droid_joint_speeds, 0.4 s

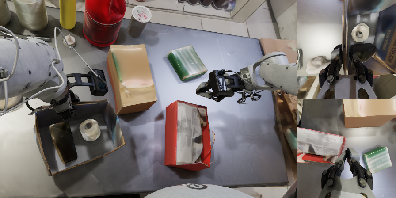R joints -140 57 99 -85 -35 -39 -37, 423 -209 139, -3 69 -73, 100 8 3, 0. L joints 133 63 -105 -106 -2 -30 -11, 360 202 127, -6 -30 -95, -97 -21 13, 12. Camera 139 210 857, 32 -30 -90, -7 -95 29

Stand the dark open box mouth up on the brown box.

[0.00, 0.00, 0.00, 0.00, 0.00, 0.00, 0.00, 1.00, -0.61, -0.12, 0.10, -0.25, -0.80, 0.09, -0.49, 1.00]
